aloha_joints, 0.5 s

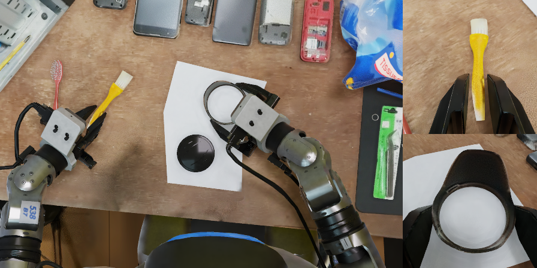R joints -5 -13 22 -9 -4 20 32, 238 -6 13, 50 70 -51, 82 -57 1, 69. L joints 14 50 2 -2 -28 4 -31, 225 212 11, 67 -49 -57, -59 -81 0, 17. Camera 168 3 878, 3 4 -100, 0 -100 -4
[0.246, 0.871, 0.027, -0.037, -0.482, 0.069, -0.542, 0.20, -0.087, -0.231, 0.385, -0.156, -0.078, 0.352, 0.553, 0.85]

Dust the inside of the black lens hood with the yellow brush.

[0.257, 0.867, 0.024, -0.042, -0.482, 0.066, -0.550, 0.44, -0.086, -0.230, 0.386, -0.152, -0.068, 0.351, 0.553, 1.00]
